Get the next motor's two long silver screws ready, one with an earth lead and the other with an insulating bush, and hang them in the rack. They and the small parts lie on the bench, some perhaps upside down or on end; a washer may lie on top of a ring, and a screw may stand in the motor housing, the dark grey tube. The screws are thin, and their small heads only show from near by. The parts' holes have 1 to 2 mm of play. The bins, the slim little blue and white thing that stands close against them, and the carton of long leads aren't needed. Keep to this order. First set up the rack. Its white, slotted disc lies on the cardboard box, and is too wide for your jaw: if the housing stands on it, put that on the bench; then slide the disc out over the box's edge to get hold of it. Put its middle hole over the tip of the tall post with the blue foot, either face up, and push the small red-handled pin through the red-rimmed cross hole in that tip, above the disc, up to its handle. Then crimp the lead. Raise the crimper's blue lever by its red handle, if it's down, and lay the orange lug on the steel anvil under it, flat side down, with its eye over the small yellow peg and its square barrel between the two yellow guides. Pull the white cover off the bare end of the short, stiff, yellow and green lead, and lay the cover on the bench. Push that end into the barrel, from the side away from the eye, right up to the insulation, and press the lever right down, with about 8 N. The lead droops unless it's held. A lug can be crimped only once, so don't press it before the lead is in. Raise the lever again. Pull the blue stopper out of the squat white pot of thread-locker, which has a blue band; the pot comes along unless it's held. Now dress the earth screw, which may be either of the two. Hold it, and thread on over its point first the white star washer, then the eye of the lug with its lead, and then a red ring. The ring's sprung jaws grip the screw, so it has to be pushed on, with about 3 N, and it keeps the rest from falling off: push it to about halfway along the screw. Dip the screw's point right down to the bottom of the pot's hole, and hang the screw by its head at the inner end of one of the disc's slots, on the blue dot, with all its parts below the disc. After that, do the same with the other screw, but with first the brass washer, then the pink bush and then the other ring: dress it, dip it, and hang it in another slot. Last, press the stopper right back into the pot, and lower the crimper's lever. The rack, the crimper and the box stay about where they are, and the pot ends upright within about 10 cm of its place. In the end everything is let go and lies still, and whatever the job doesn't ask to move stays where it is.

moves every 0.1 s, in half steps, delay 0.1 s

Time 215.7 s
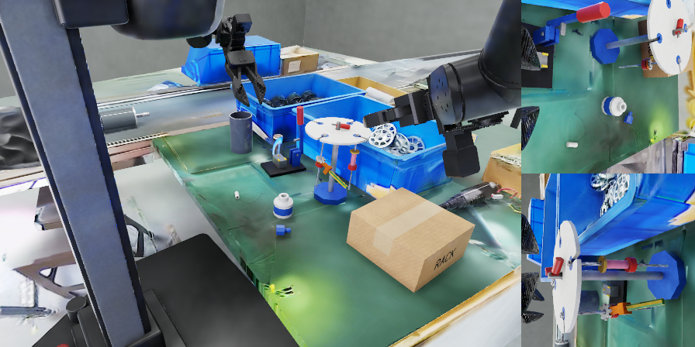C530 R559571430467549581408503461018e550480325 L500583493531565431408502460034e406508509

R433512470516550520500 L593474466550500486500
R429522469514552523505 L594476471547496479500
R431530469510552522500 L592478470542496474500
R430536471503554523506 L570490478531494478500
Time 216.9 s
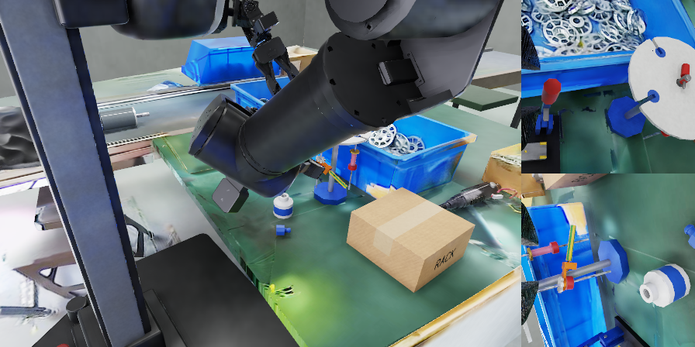C530 R529590414553556564439473574034e525501319 L526579487550582471415539464034e408511505

R440562483473550533500
R446566487471548533500
R450570487469546530500
R455566491471538529500
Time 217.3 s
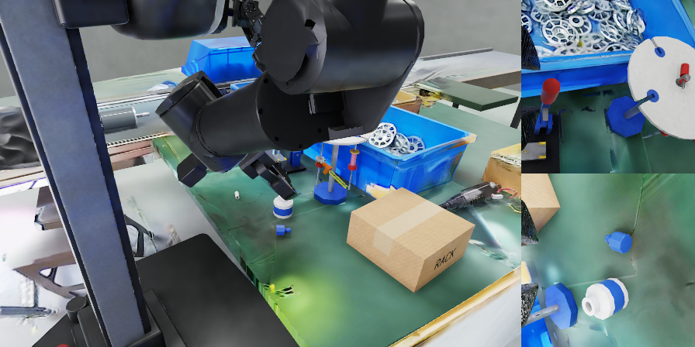C530 R520602410556576533472480594038e516511325 L526579487550582470415539464034e408511505

R461564490474532525500
R473550490478524518500e466528536
R480540496483518515500
R489522496492510509500
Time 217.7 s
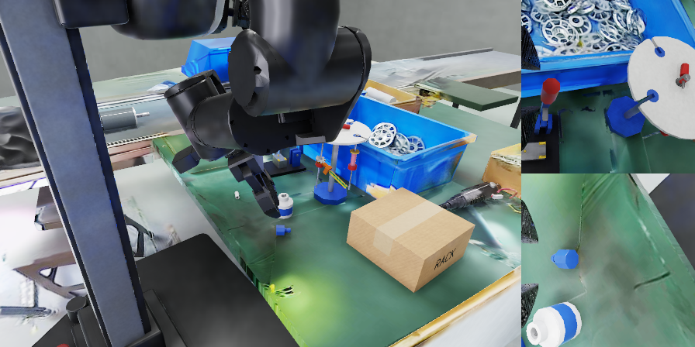C530 R512615407544590502499498600038e508519335 L526579487550582470415539464034e408511505

R496506499
hold
hold
R502520498
R506538499
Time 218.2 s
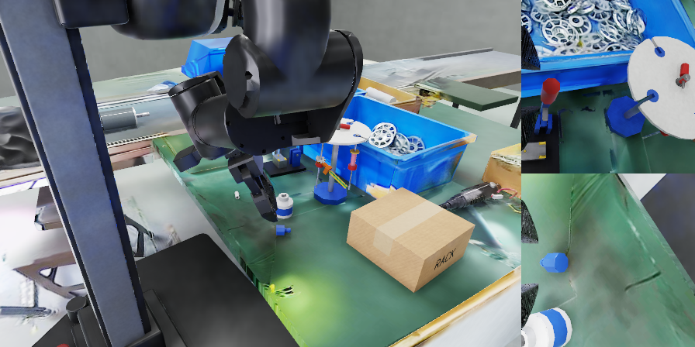C530 R511617407542591500502500600038e507521337 L526579487550582470415539464034e408511505

R509546498
R510546500
R510534500
R508520502
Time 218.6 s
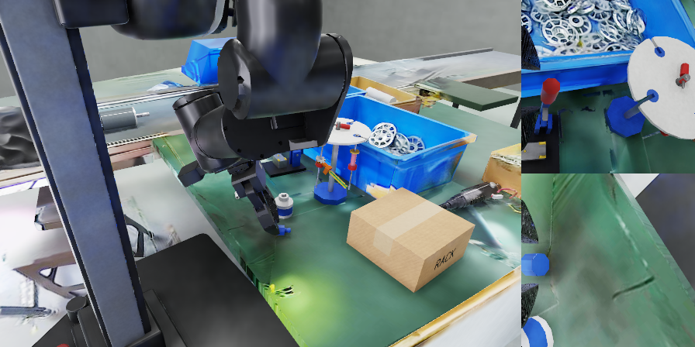C530 R512626406542591499502500600038e505522339 L526579487550582470415539464034e408511505

R503508505
R501502504
R501500504500500500462
R501500504500500500462
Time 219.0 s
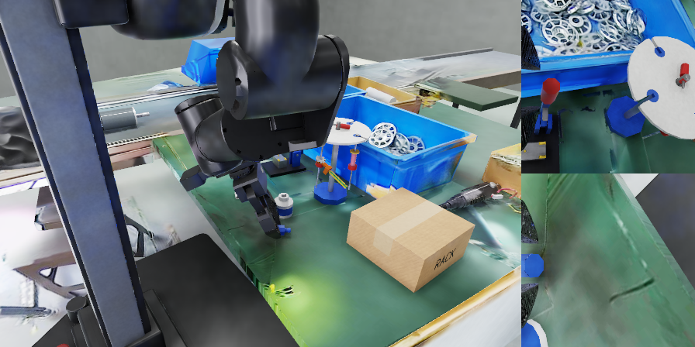C530 R513628406542591499502500600033e505522340 L526579487550582470415539464034e408511505

R500500502500500500472
R500500502500500500479
R500500500500500500479
R500500500500500500479
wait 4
R496484497499500504490
R495468495497502505490
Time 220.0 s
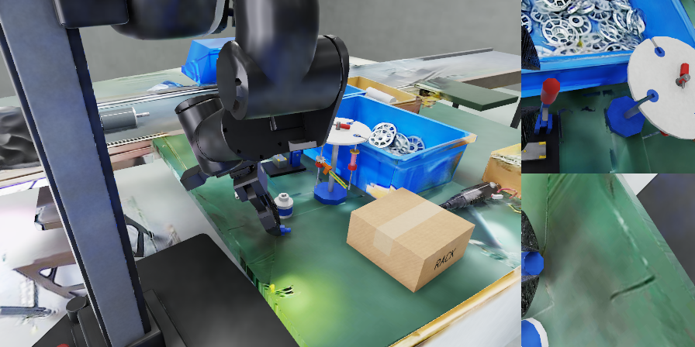C530 R513627406542591499502500600022e505522340 L526579487550582470415539464034e408511505

R490464490492502517490
R482466486490502529490
R481470486490506537490
R472474486493510543490
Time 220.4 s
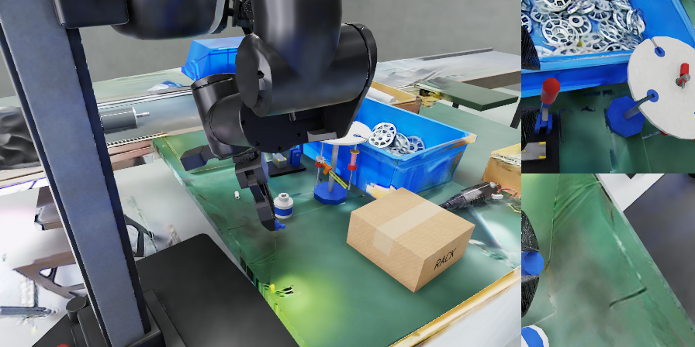C530 R508621403526596492503508600022e511519336 L526579487550582470415539464034e408511505

R468478489496514548490
R469480491500518549490
R469480502506524548490
R470482506509528547490
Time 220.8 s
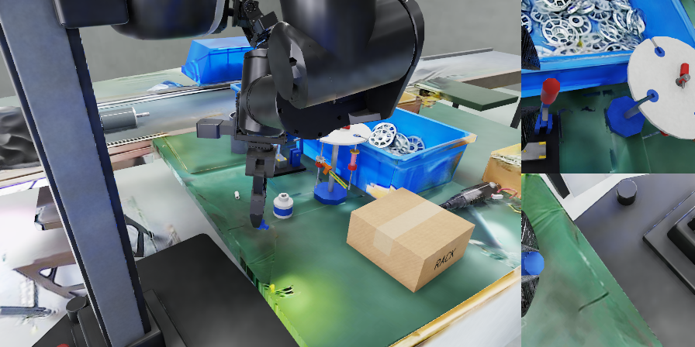C530 R500618400494599488509513599022e518515333 L526579487550582470415539464034e408511505

R470480514513534546490
R471480521515540546490
R484478529520546543490
R493478535522550539490
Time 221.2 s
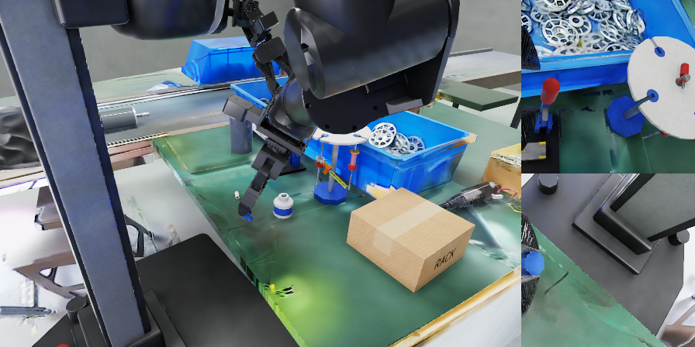C530 R492612406455589507532508594022e521510327 L526579487550582470415539464034e408511505

R508478539526554534490
R518480541526556532490
R533486540525558526490
R545492540524560521490
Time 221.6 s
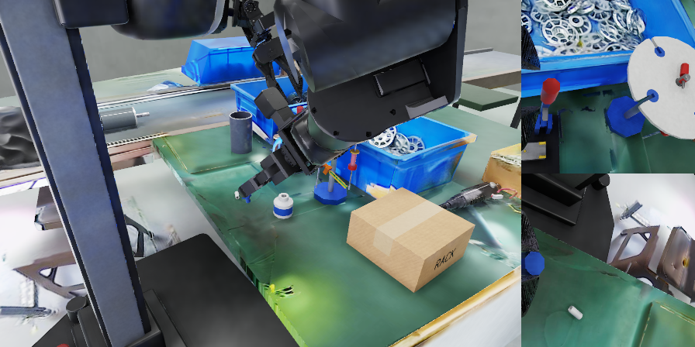C530 R494607417445570545564502577022e518508322 L526579487550582470415539464034e408511505

R552496535525562519490
R561504531525562516490
R561512519522556511490e440526512
R558514514519550508490
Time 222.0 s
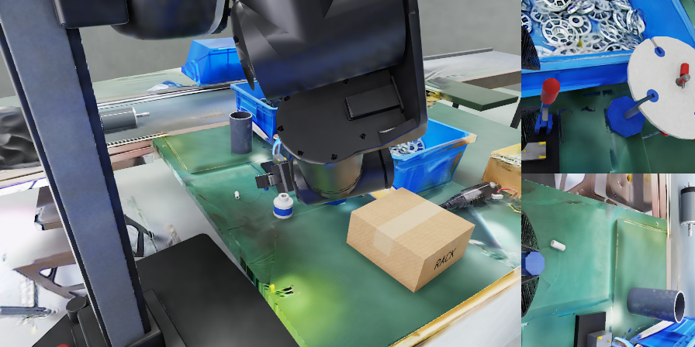C530 R506605426464552577590499543022e510510321 L526579487550582470415539464034e408511505

R552514507513540507490
R540514504511532504490
R522508501506516501490
R504506499
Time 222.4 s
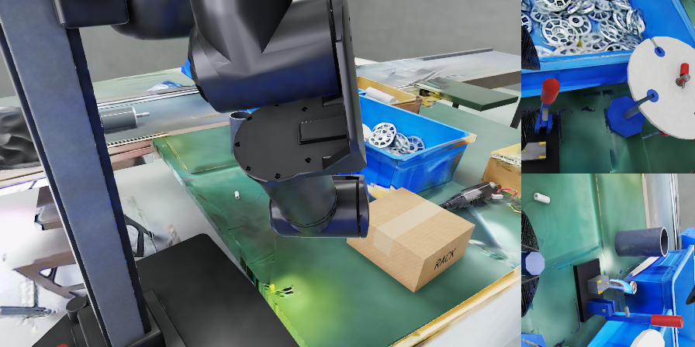C530 R515606428484542589598500518022e502514324 L526579487550582470415539464034e408511505

R502502498
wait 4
R500504500
R500510498
R498514500
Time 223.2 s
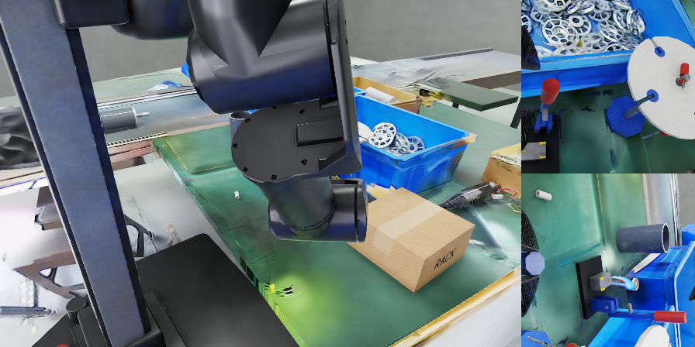C530 R516607428485542589599500517022e501515325 L526579487550582470415539464034e408511505

R496518499502500502490
R496516501
R500516500
R500512502
